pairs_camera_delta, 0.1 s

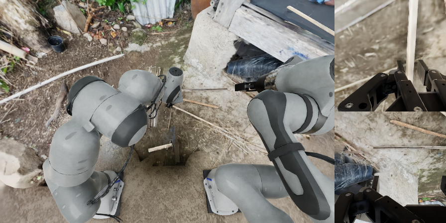R 336 -97 622, -2 -6 100, -100 3 -2, 88. L 31 -44 1013, -3 43 90, 48 -79 39, 26. Camera 903, 2 -44 -90

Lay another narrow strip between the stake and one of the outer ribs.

L: position x=+0 y=+0 z=+1 rotation rx=-0.1 ry=+0.4 rz=-0.1 grip=-1
